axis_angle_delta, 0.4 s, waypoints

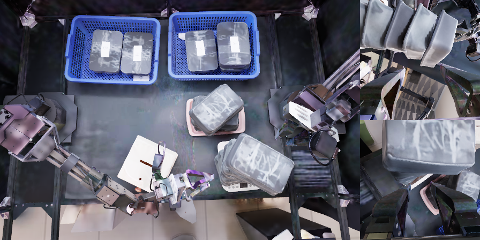R -137 -308 268, -37 45 -82, 47 84 25, 30. L -241 -95 227, 27 -94 -20, 36 -9 93, 59. Camera -208 -14 952, 20 -1 -98, -3 -100 1

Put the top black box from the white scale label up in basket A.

right position: 0.0 0.0 0.0; rotation: 0.46 0.51 0.72 0.1; gripper: 3.0
left position: -3.3 -6.7 2.0; rotation: -0.29 -0.94 -0.18 22.5; gripper: 6.0
